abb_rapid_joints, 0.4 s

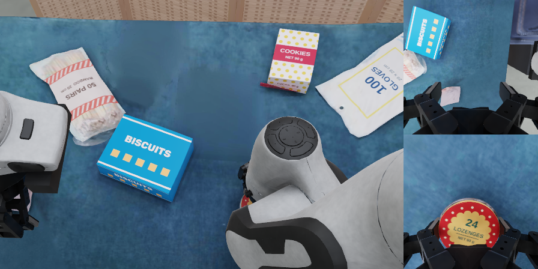R joints 8 16 12 -147 -12 163 40, 412 -86 34, 0 0 -100, -82 -57 0, 76. L joints 0 -40 0 -153 -1 113 44, 335 248 318, 1 -1 -100, -100 -2 -1, 85. Camera 164 16 870, 43 3 -90, 6 -100 0
T_ROB_R: MoveAbsJ [7.7,16.3,12.0,-147.2,-12.0,162.7,40.4], vmax, fine, tool0;
T_ROB_R: g_MoveTo 76.2;
T_ROB_L: MoveAbsJ [0.2,-40.0,0.1,-153.1,-0.7,113.4,44.0], vmax, fine, tool0;
T_ROB_L: g_MoveTo 85.0;

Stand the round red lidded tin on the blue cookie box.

T_ROB_R: MoveAbsJ [9.1,12.3,16.1,-141.4,-7.8,152.8,41.6], vmax, fine, tool0;
T_ROB_R: g_MoveTo 36.0;
